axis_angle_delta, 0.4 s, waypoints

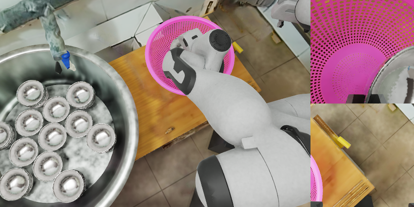R 39 -511 343, -1 -1 -100, -99 -13 1, 78. L 338 -345 181, 24 -20 -95, 75 -58 31, 3. Camera 313 110 995, 11 -27 -96, -93 -37 0

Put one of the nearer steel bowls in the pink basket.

right position: 0.0 0.0 0.0
left position: -0.3 -4.5 -3.8; rotation: -0.03 -0.22 -0.97 2.1; gripper: 0.0
